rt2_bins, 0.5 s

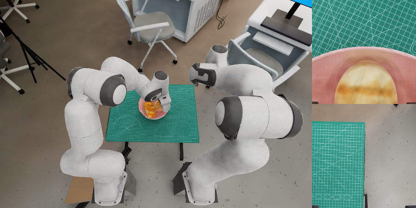R 467 -292 253, 0 1 -100, 0 -100 -1, 78. L 442 -36 96, 1 -1 -100, -93 -38 -1, 77. Camera -154 2 1137, 49 -1 -87, 0 -100 1

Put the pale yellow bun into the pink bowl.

0 128 128 128 128 128 128 0 122 145 183 128 128 128 0
